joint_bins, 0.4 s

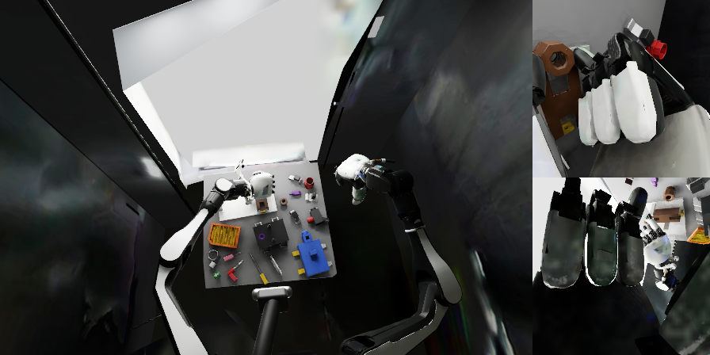R joints 22 -50 82 6 -58 -87, 481 -273 197, -40 46 -79, -90 -37 23, 69, tips 45 116 73, 50 24 82, 23 78 2, 36 76 -13, 48 75 -28. L joints 18 -97 112 103 -43 16, 586 43 39, 9 -1 -100, 13 -99 2, 26, tips 30 -101 64, 34 -53 70, 9 -85 -1, 27 -83 -16, 40 -82 -29. Camera 74 8 1189, 43 0 -90, -4 -100 -2

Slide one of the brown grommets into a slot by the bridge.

128 128 128 128 128 128 198 128 128 128 128 128 128 128 128 128 128 128 128 128 128 128 127 130 126 126 130 129 0 128 128 128 128 128 128 128 128 128 128 128 128 128 128 128
